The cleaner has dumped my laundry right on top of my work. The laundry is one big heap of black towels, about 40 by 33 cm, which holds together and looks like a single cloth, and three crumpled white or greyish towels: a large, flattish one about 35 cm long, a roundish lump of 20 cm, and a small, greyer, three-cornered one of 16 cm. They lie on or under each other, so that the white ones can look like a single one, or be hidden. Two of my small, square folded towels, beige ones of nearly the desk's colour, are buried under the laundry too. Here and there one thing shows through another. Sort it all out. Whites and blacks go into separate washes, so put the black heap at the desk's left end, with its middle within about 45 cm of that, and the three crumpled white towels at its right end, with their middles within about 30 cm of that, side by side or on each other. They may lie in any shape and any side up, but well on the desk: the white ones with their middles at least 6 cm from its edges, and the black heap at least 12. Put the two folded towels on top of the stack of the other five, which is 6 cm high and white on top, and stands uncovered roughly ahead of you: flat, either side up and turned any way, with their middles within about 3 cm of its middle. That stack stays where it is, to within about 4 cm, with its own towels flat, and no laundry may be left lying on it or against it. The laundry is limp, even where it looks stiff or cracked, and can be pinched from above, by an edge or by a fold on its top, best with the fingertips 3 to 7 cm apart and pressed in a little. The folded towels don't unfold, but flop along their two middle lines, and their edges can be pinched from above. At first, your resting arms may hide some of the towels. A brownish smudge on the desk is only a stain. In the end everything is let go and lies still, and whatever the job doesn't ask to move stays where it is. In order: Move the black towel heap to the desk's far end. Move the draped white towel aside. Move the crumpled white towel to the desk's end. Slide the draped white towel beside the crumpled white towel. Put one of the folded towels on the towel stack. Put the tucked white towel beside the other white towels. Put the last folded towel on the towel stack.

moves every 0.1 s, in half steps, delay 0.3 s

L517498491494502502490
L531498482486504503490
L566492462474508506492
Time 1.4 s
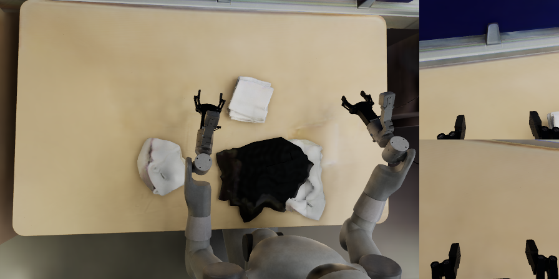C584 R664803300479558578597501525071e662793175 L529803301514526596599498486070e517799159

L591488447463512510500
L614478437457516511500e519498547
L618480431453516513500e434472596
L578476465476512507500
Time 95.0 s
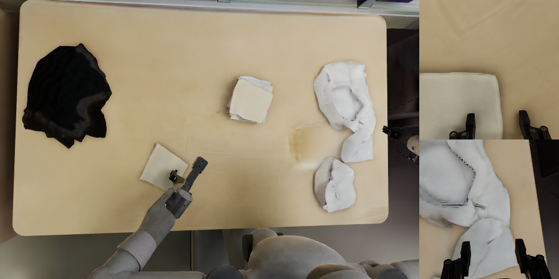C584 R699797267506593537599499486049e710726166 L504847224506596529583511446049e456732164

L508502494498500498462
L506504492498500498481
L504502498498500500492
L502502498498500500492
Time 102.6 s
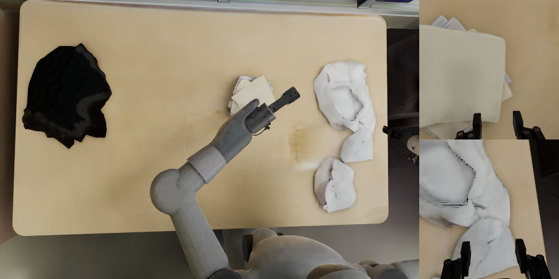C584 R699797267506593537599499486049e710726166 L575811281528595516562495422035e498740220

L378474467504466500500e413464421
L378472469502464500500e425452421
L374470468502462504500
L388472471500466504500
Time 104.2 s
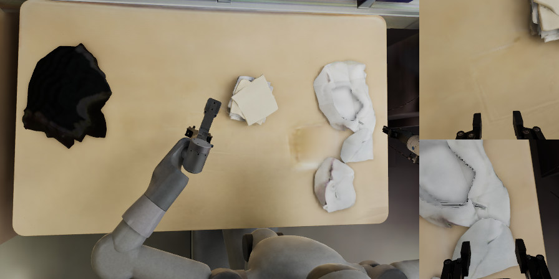C584 R699797267506593537599499486049e710726166 L519798267511594532595500468035e462730185

hold
hold
hold
hold
hold
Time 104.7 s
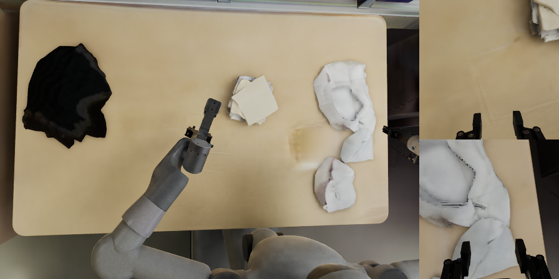C584 R699797267506593537599499486049e710726166 L519798266511594532595500468035e462730185

hold
hold
hold
hold
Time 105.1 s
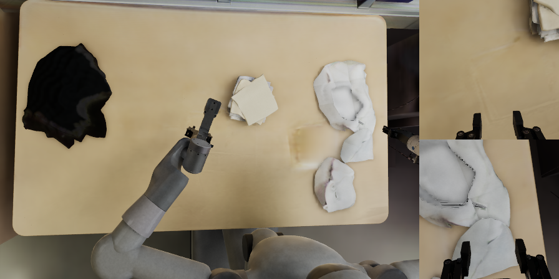C584 R699797267506593537599499486049e710726166 L519798266511594532595500468035e462730185

done
